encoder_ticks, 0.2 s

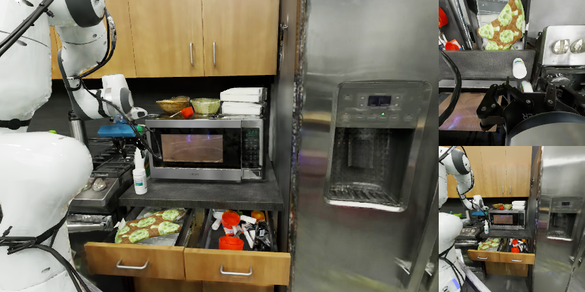R joints 23 13 12 -125 -12 150 18, 505 346 177, 20 8 -98, -43 90 -1, 76. Camera -137 -482 498, 81 51 -27, 52 -85 -2
2315,2195,2179,630,1915,3756,2258,76

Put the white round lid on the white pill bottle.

2303,2130,2191,568,1954,3752,2222,76
